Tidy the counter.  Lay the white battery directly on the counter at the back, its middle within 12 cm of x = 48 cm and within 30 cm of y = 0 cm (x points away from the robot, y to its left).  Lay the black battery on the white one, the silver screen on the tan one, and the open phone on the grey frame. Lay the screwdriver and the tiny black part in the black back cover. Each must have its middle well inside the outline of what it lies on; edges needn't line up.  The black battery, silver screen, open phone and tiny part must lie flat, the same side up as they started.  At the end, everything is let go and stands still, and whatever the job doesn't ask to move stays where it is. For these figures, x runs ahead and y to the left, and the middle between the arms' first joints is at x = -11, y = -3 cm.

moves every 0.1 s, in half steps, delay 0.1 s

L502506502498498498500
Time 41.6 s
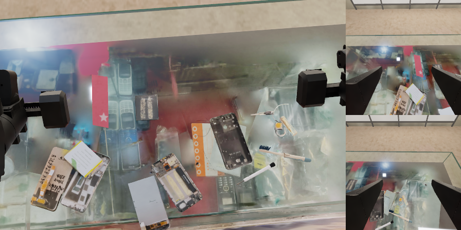C565 R576658348490563577599502512087 L429660334493565576600501509087

L503524506493494493500
L509548511484488484500
L513572513476482477500
L517590514471476475500
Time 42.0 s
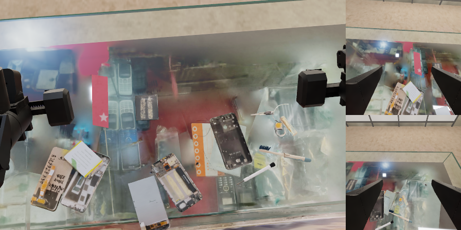C565 R576658348490563577599502512087 L430669336493573568598493517087

L519606510466470476500
L522614504462464478500
L523616496460460480500
L524614486462460484500
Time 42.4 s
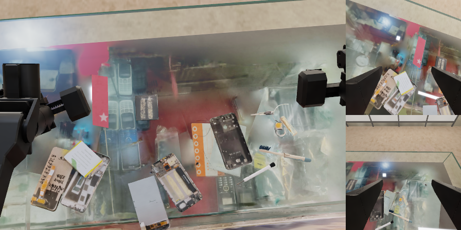C565 R576658348490563577599502512087 L435691336492589545589487543087

L522608480465460488500
L519598476467462492500
L515584473470466497500
L513570475476472501500
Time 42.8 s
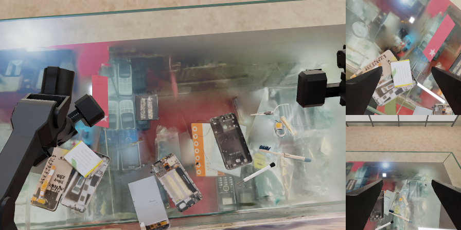C565 R576658348490563577599502512087 L439711331487597520574496567087

L510552479482478502500
L505530487490486501500
L500510496496494500500
hold
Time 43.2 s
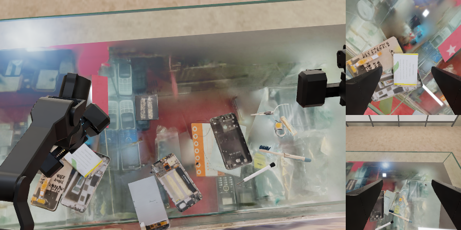C565 R576658348490563577599502512087 L440718328484598510566503575087

hold
hold
hold
L502510500
L500522498
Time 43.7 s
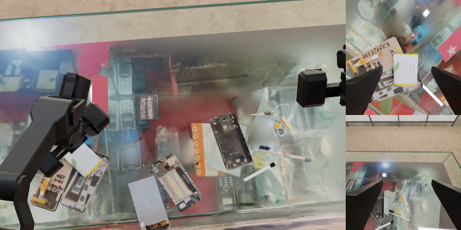C565 R576658348490563577599502512087 L440718328484598511566503575087

L500528498
L500526500
L500526500500502500500
L500526500
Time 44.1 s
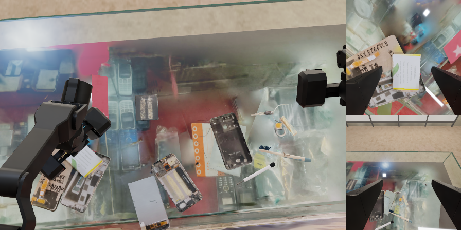C565 R576658348490563577599502512087 L440723328484598511567503574087

L502516498
L502516498
L502518500
L500518500
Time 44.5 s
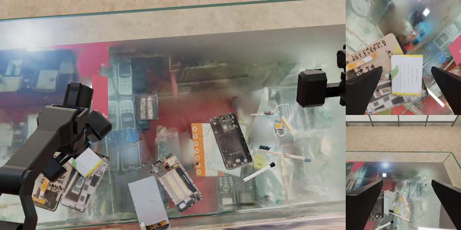C565 R576658348490563577599502512087 L440727328484598511567503574087

L500512500
L500510500
L500508500
L500506500
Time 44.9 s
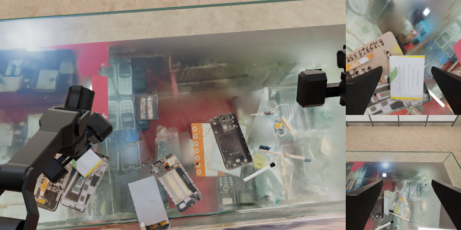C565 R576658348490563577599502512087 L440729328484598511567503574087

L500504500500500500464
L502502500500500500464
L500500498500500500479
L500500498500500500495
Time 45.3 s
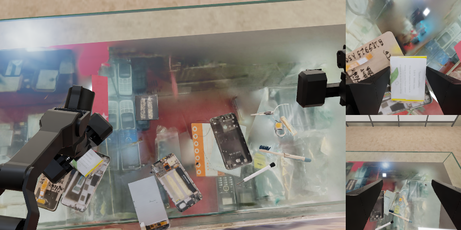C565 R576658348490563577599502512087 L440729328484598511567503574057

L502500500500500500495
L502500500500500500494
L500496500500500500504
L500490500
L500482500
L500474502
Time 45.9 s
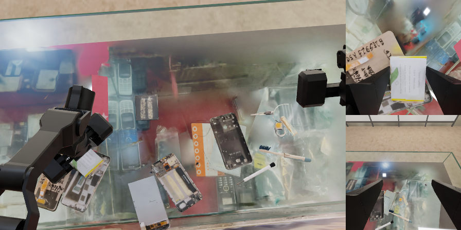C565 R576658348490563577599502512087 L440728328484598510567503574057

L500472502
L500472502
L502480500
L502486500
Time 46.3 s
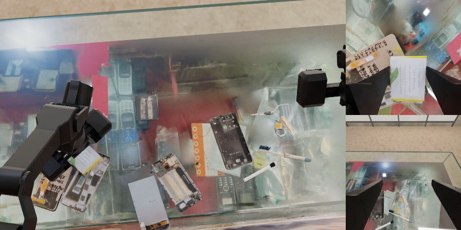C565 R576658348490563577599502512087 L440723328484598510567503574057

L500492502
hold
hold
hold
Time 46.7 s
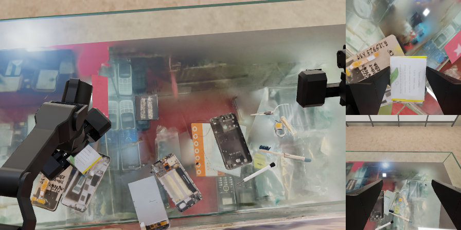C565 R576658348490563577599502512087 L440723328484598510567503574057

L501498506500502500500
L502494520500508500500
L502494538498518500500
L502492557498526500500
L500490572498532498500
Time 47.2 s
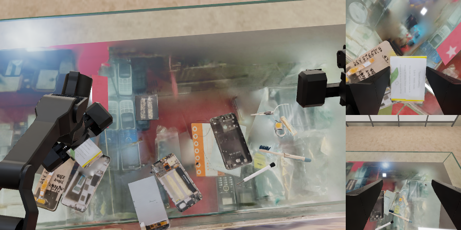C565 R576658348490563577599502512087 L440721335486598511575503567057

L499490582498536498500
L496494590498540498500
L494498592498544498500
L490502591500546498500
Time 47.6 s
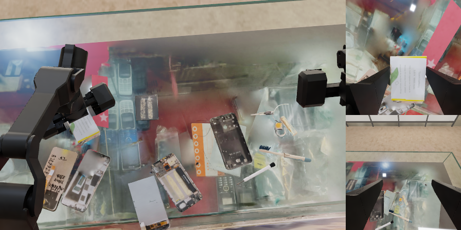C565 R576658348490563577599502512087 L439721352491599513590502544057

L487506585502546500500
L485510579502544500500
L486510569502540500500
L488512557502536500500
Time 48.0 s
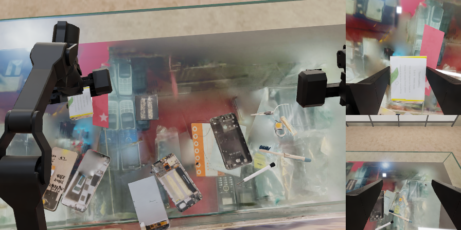C565 R576658348490563577599502512087 L437723368497599516599500515057

L487512545502530500500
L488510533502522500500
L494508519502514502500
L499502508
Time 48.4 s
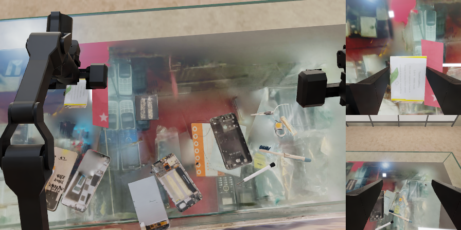C565 R576658348490563577599502512087 L434725375500599517600500499057

hold
hold
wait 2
L500510500
L500520500
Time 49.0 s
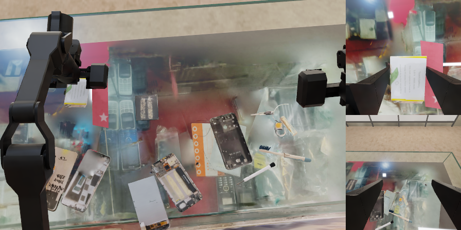C565 R576658348490563577599502512087 L435726375500599517600500498057

L500526500
L500524500
L500518500
L500510500
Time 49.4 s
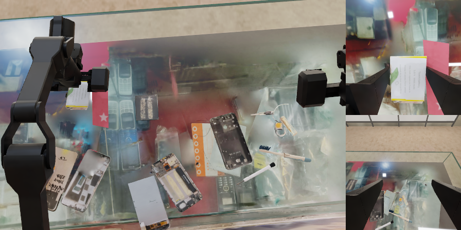C565 R576658348490563577599502512087 L435730375500599517600500498057

L500506498
L500506498
L500506500
L500506498498500500520
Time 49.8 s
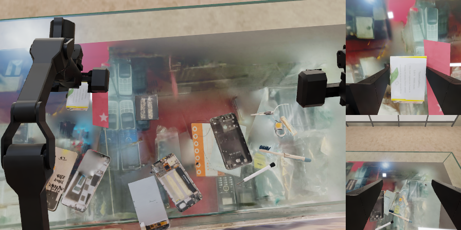C565 R576658348490563577599502512087 L435730375500598518600500498057

L500506498498500500520
L498504500500498500514
L502504498
L502500498
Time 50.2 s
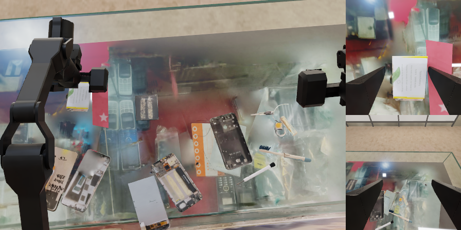C565 R576658348490563577599502512087 L434730375499598518600501499076

L500496500
L500488500
L500480498
L500476500498496500505
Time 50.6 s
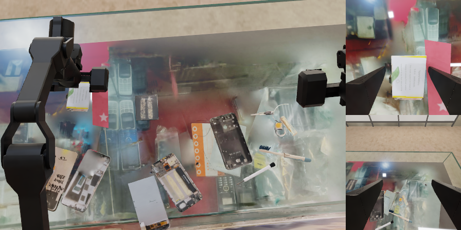C565 R576658348490563577599502512087 L434729375500599517600501499076

L498472500500492500505
L498474500500488500500
L500476500500486500500
L500482500500492500500
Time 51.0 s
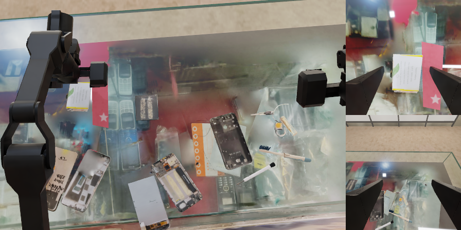C565 R576658348490563577599502512087 L434724376499599517600500506081

L498494500
hold
hold
hold
